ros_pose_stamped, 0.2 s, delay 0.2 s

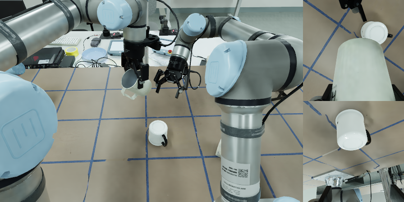R 483 -91 218, -71 35 -61, -50 -86 9, 88. L 462 41 306, -15 7 -99, -81 -57 8, 82. Camera -125 1 773, 72 -3 -69, -4 -100 1
right_pose: {position: {x: 0.4828, y: -0.0912, z: 0.2176}, orientation: {x: -0.860, y: 0.255, z: 0.436, w: 0.074}}
right_gripper: {position: 0.0876}
left_pose: {position: {x: 0.4622, y: 0.0410, z: 0.3060}, orientation: {x: 0.883, y: -0.462, z: -0.080, w: 0.005}}
left_gripper: {position: 0.0816}

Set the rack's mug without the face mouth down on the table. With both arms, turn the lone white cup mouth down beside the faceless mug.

right_pose: {position: {x: 0.5256, y: -0.1172, z: 0.2626}, orientation: {x: -0.667, y: 0.317, z: 0.627, w: 0.249}}
left_pose: {position: {x: 0.4714, y: -0.0327, z: 0.3105}, orientation: {x: 0.886, y: -0.455, z: -0.084, w: 0.008}}
left_gripper: {position: 0.0407}
